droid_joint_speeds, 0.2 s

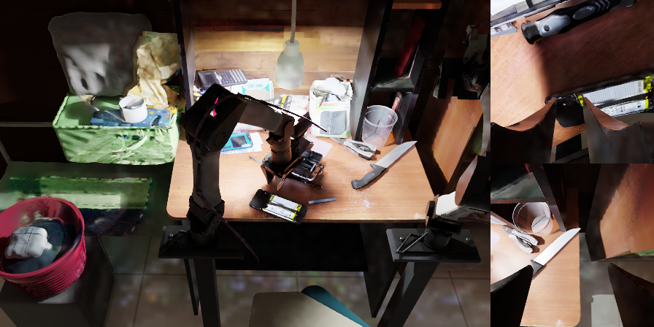R joints -16 58 74 -51 -15 -8, 274 -348 314, 84 3 -55, 1 -100 -3, 87. L joints -47 94 55 -41 -1 -2, 189 113 41, 13 -11 -99, -70 -71 -1, 30. Camera -697 184 1033, 70 1 -72, 2 -100 0

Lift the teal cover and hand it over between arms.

[0.00, 0.00, 0.00, 0.00, 0.00, 0.00, 0.00, 0.32, 0.05, 0.05, -0.01, 0.07, 0.59, 0.65]
